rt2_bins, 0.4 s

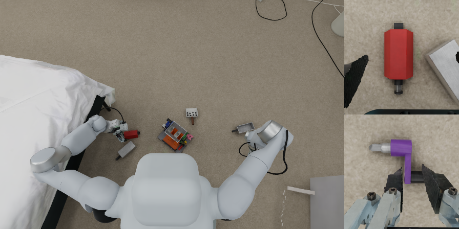R 269 -571 40, -20 -25 -95, -81 59 1, 26. L 404 291 115, 7 -42 -91, -98 -18 1, 101. Camera 43 -14 1495, 34 0 -94, 1 -100 0

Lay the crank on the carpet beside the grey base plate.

0 126 125 117 128 128 128 192 128 128 128 128 128 128 0
